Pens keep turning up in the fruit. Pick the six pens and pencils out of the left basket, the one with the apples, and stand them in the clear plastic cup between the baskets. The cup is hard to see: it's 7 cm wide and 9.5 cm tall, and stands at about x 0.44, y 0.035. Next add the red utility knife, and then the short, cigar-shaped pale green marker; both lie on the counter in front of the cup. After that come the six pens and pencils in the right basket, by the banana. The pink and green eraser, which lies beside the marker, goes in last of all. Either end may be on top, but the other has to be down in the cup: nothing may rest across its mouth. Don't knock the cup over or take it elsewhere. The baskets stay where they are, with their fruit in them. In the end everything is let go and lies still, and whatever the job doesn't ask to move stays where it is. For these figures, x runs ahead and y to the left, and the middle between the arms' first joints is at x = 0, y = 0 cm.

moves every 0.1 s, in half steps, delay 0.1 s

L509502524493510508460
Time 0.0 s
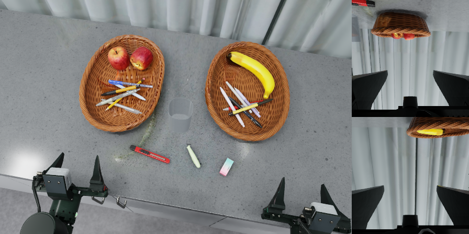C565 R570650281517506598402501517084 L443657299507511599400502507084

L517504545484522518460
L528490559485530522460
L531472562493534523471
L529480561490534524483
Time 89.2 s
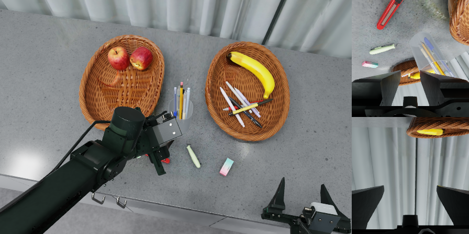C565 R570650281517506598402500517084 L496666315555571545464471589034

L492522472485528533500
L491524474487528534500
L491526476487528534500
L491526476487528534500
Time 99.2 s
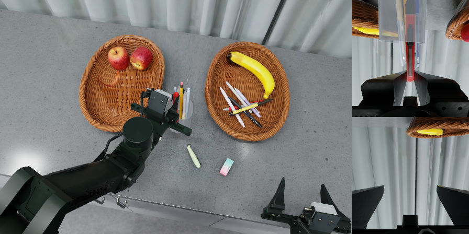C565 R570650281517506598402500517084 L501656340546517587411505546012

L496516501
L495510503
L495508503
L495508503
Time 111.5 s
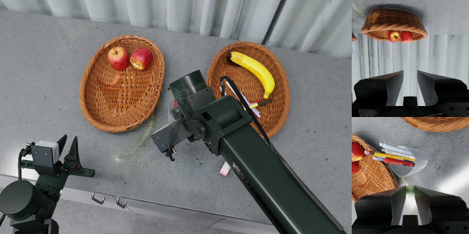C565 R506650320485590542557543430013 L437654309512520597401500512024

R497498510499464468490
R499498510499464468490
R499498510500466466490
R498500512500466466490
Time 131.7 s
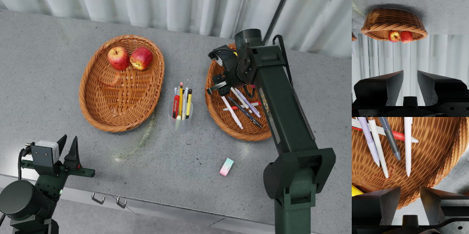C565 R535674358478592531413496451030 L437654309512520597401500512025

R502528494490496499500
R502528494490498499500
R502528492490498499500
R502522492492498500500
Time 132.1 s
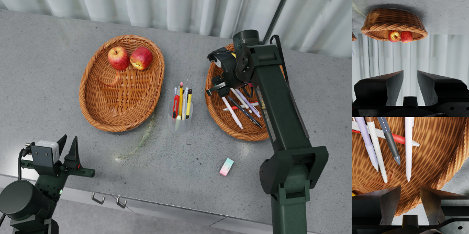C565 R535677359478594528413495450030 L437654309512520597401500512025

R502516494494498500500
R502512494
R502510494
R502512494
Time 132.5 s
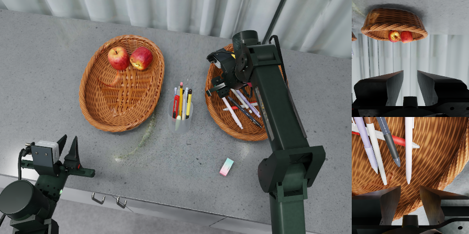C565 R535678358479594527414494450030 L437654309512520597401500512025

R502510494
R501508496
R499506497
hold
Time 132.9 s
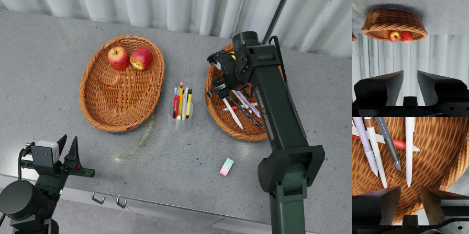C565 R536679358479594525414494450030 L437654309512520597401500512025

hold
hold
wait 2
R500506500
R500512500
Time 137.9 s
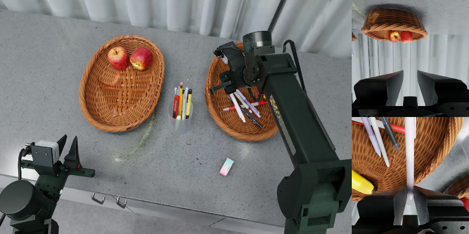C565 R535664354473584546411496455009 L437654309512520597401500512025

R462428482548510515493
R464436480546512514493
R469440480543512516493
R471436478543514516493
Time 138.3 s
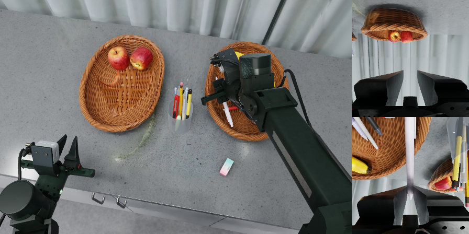C565 R528655349469569566409498458009 L437654309512520597401500512025

R472434476543514516493
R472434476544514514493
R472434475543514516493
R473434473543514516493
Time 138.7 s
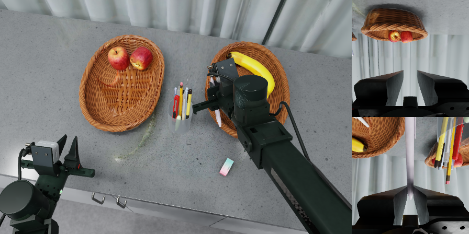C565 R522647343469547582406499465009 L437654309512520597401500512025

R473432473543514516493
R475432471543514516493
R475432471543514516493
R470434474543514516493
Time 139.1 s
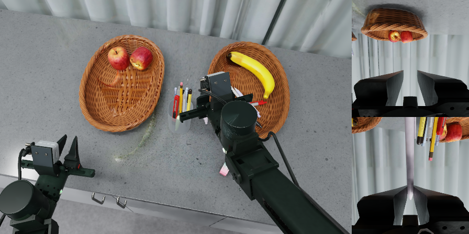C565 R515636337471519594404499471009 L437654309512520597401500512025

R467434477543516518493
R462464501533512515493
R459496525520510509493
R474532521510506503493
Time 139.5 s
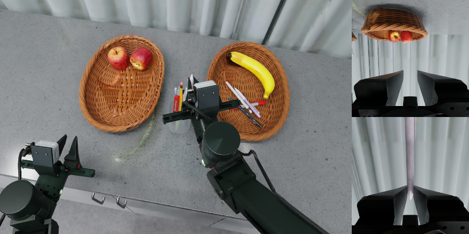C565 R507630336475499597403496475009 L437654309512520597401500512025

R495548509506506502493
R506558500
R507562498
R505534497
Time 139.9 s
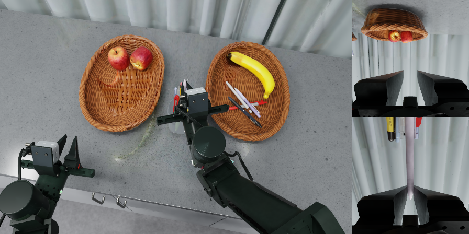C565 R505641338477497597403496477009 L437654309512520597401500512025

R505528497
R505530497
R505540497
R505522497
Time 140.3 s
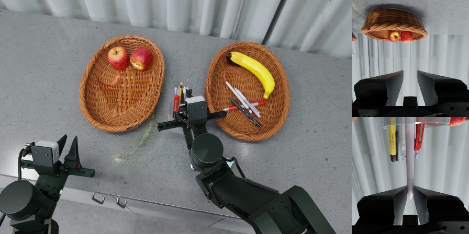C565 R505650338477496597403496477009 L437654309512520597401500512025

R505514497
R505518497
R507522498
R507516498
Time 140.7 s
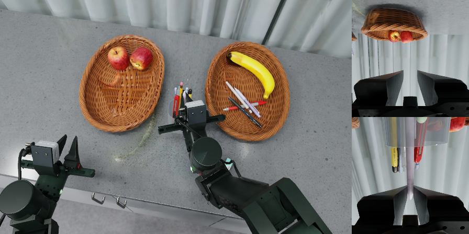C565 R505653338477496597403496476009 L437654309512520597401500512025

R505512497
R505514497
R507516498
R507514498
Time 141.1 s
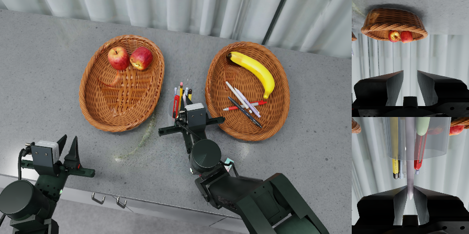C565 R505656338477495597403496476009 L437654309512520597401500512025

R505506497
R504502499
R504500499
R504500499
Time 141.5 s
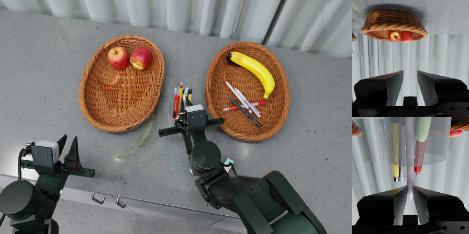C565 R505657338477495597403496476009 L437654309512520597401500512025

R504500499
R505500497
R504500499
hold
hold
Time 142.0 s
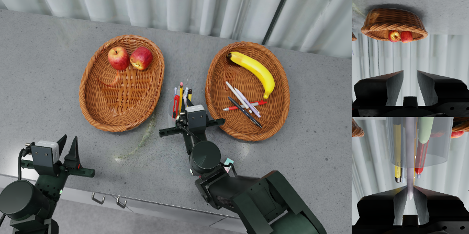C565 R506657338478496597403496478009 L437654309512520597401500512025

hold
R501498498500500500520
R501498498500500500520
R500500500500500500515
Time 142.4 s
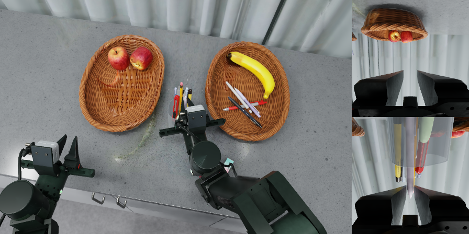C565 R506657338478495597403496478019 L437654309512520597401500512025

hold
hold
hold
hold
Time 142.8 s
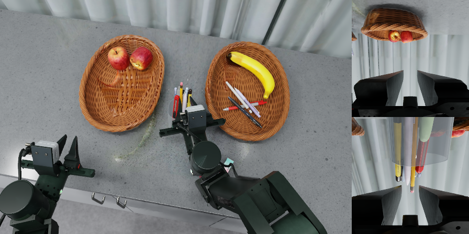C565 R506657338478495597403496478027 L437654309512520597401500512025

R510482469495498496500
R519464441491496495500
R529466455483492488500
R537490482472488483500
R541518509463484478500
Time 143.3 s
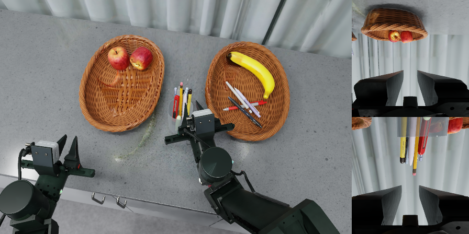C565 R510650330476502597403499476027 L437654309512520597401500512025

R540530519461484477500
R536534524461484477500
R535530523463484478500
R536526524463482478500
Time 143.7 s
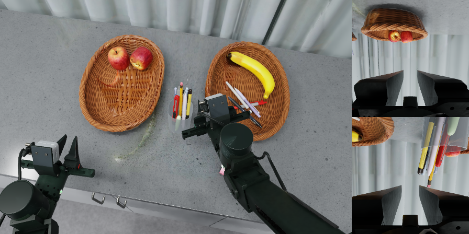C565 R519653335470527592405505468027 L437654309512520597401500512025

R536524524463482478500
R536526524462482480500
R536532520462484480500
R538532520462484480500
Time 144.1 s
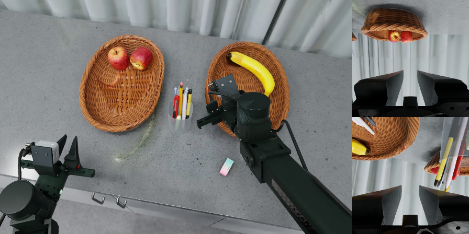C565 R527656341468550580410509458027 L437654309512520597401500512025

R538528520462482480500
R538528518462482480500
R537530516462484480500
R536536513462484480500
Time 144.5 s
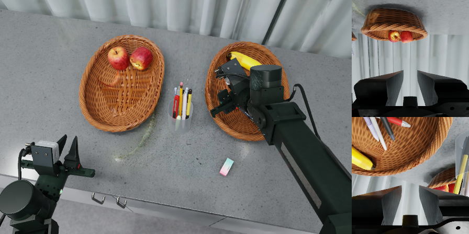C565 R534659347469570564415510448027 L437654309512520597401500512025

R536540513462484482500
R532546510462484482500
R528550505460484481500
R521554498462484480500
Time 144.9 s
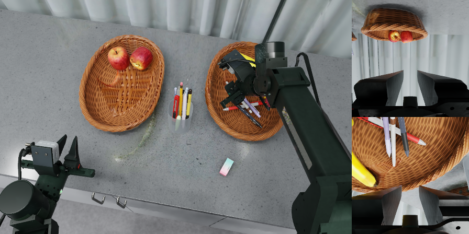C565 R541665352475586545421509439027 L437654309512520597401500512025

R516552495464486482500
R513540492473490487500
R506534487480494491500
R503528490487496494500
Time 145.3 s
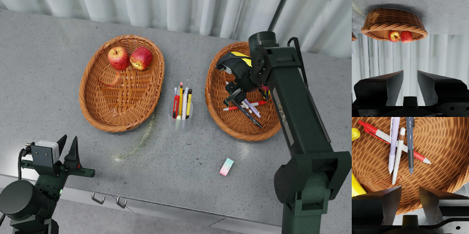C565 R544673353481594527427505432027 L437654309512520597401500512025

R500528494489496496500
R499526496490496497500
R499522496490498497500
R499520496492498498500
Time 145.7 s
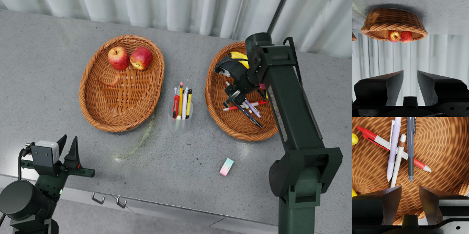C565 R544677353484596521428504430027 L437654309512520597401500512025

R498520493492498498500
R497520495492498500500
R497514495494498500500
R498510493
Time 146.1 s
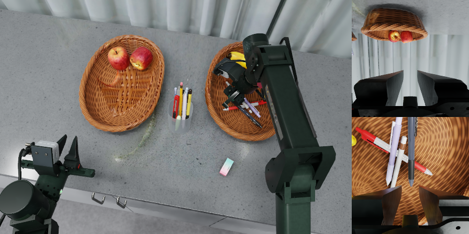C565 R545680353485597518429503429027 L437654309512520597401500512025

R497504495
R497504495
R497504495
R497504497
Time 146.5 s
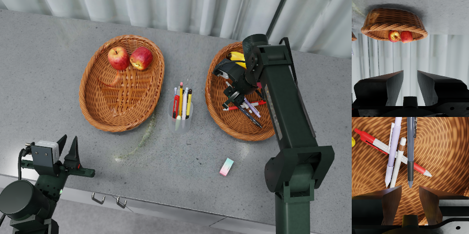C565 R545680352486597518429502429027 L437654309512520597401500512025

R499504497
hold
hold
hold
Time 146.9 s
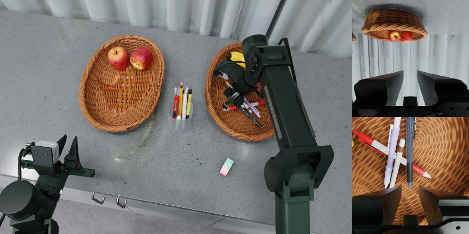C565 R545680352486598517430502429027 L437654309512520597401500512025

hold
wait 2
R500506500498500499500
R500512500
R501516498496500499500
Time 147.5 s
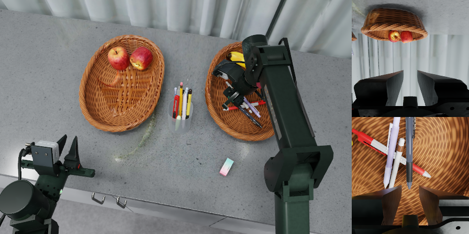C565 R544681352485598516430501429027 L437654309512520597401500512025

R500516500
R500516500496500499500
R501514503
R500516500
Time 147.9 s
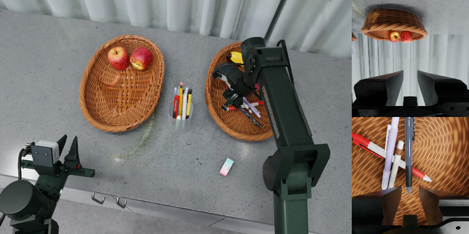C565 R544684352485598514430499429027 L437654309512520597401500512025

R501516498
R499514502
R500500506
R500492506
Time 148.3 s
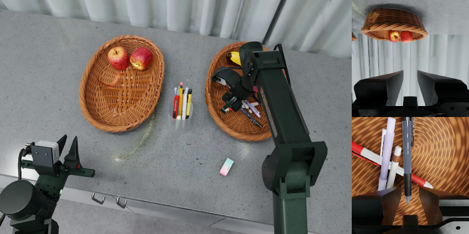C565 R544688352485598512430498429027 L437654309512520597401500512025

R501492503
R499492502
R499492502
R501492504
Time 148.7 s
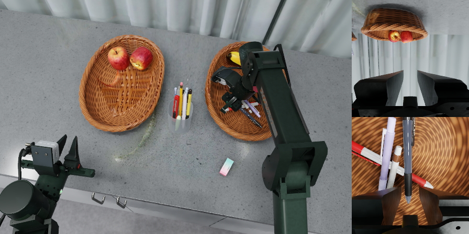C565 R544688352485598512430498429027 L437654309512520597401500512025

R499494502
hold
hold
hold
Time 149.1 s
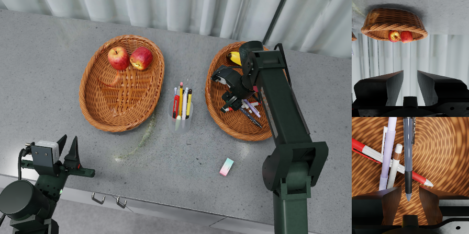C565 R544687352485598513430499429027 L437654309512520597401500512025

R502500501500500500473
R502500501500500500473
R502500501500500500486
R502500501500500500493
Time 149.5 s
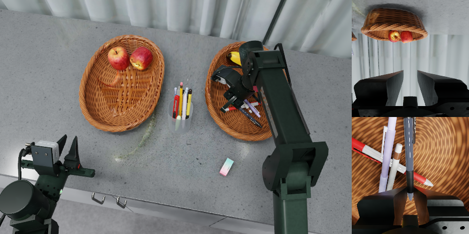C565 R544687352485598513430499429009 L437654309512520597401500512025

R502500501500500500493
R502500501500500500493
R501474498502502501493
R501448498506502502493
